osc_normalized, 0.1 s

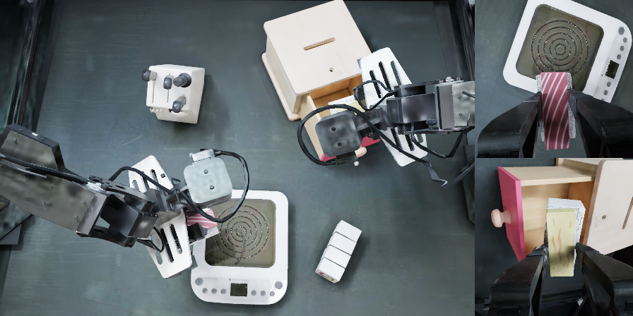R 100 -172 156, 42 17 -89, 80 39 46, 24. L -74 75 131, 13 -44 -89, -93 -38 5, 24. Camera -209 11 777, 34 1 -94, 1 -100 -1

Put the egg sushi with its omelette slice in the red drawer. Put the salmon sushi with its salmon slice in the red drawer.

[0.016, -0.002, -0.023, 0.000, 0.000, 0.000, 1.00, 0.000, 0.000, 0.000, 0.000, 0.000, 0.000, 1.00]
